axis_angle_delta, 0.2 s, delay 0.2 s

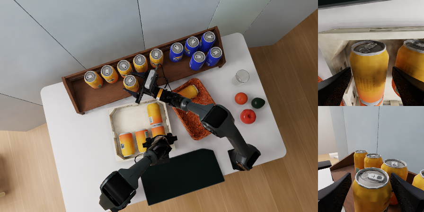R 481 102 167, 60 80 1, 80 -60 1, 76. L 186 43 54, 17 -1 -98, 7 100 0, 76. Camera 187 45 1152, 14 -4 -99, -28 -96 0

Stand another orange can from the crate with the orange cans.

right position: -3.6 -5.0 -1.8; rotation: -0.95 0.30 0.08 9.9; gripper: 7.6
left position: 0.4 -0.3 -2.0; rotation: -0.73 -0.60 0.34 0.8; gripper: 7.2
